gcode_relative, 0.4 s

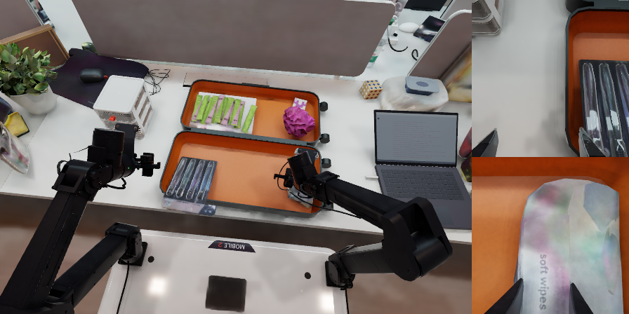R 293 -189 34, 56 -2 -83, -9 -100 -3, 35. L 217 297 191, 63 -1 -77, 0 -100 0, 53. Camera -139 -3 842, 52 4 -85, 10 -99 2

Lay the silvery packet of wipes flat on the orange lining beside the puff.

T1 G91 G1 X0.4 Y1.3 Z8.2 A0.2 B-0.4 C0.3 S0.0
T2 G91 G1 X0.0 Y0.0 Z0.0 A0.0 B0.0 C0.0 S54.7
